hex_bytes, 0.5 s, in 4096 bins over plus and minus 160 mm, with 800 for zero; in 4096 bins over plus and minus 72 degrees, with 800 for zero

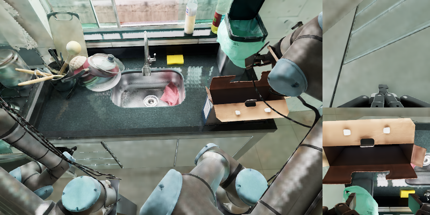R 342 498 480, -2 88 48, -100 -1 -3, 88. L -535 1047 373, 44 61 66, -83 1 55, 0. Camera 917, -2 85 53, 100 2 0

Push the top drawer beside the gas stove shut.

8008008008008008000007E182082C800800800FFF
